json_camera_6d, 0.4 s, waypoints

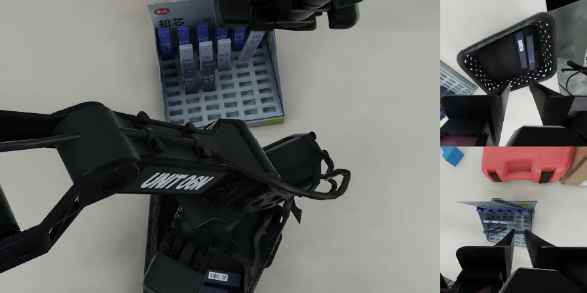R 61 -167 816, -29 11 95, 95 -8 30, 17. L -39 109 742, -23 35 91, -40 82 -41, 32. Camera 838, 1 -40 -92
{"right": {"position": [0.061, -0.167, 0.816], "rotation": [-0.109, -0.990, 0.086, 0.950, -0.078, 0.301], "gripper": 0.017}, "left": {"position": [-0.039, 0.109, 0.742], "rotation": [0.888, 0.458, 0.047, -0.400, 0.817, -0.414], "gripper": 0.032}}

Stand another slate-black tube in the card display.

{"right": {"position": [0.061, -0.170, 0.828], "rotation": [-0.071, -0.996, 0.048, 0.948, -0.053, 0.313], "gripper": 0.000}, "left": {"position": [-0.045, 0.122, 0.746], "rotation": [0.946, 0.323, -0.012, -0.286, 0.820, -0.495], "gripper": 0.033}}
